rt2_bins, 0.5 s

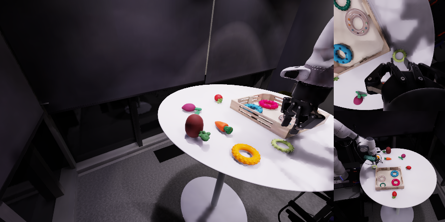R 415 4 79, 3 0 -100, -83 55 -2, 42. Camera 275 565 378, 77 -40 -49, -47 -88 -3

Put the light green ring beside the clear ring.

0 128 128 122 128 128 129 132
